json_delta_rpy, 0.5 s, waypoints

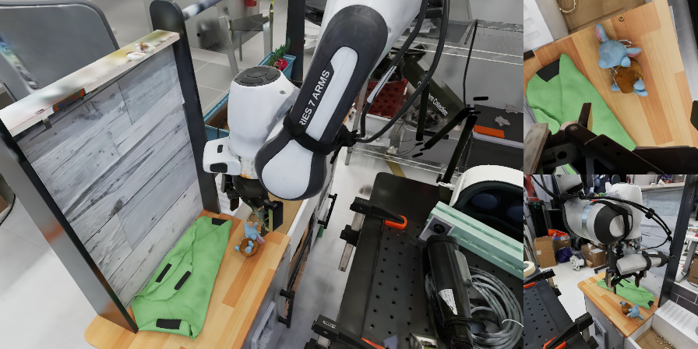R 565 -34 114, 7 0 -100, -95 30 -6, 91. Camera 334 379 679, 33 -67 -67, -90 -44 0

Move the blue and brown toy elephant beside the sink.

{"arm": {"position": {"x": 0.6, "y": 0.0, "z": -2.1}, "rotation": {"roll": 0.5, "pitch": 0.2, "yaw": -0.1}}}
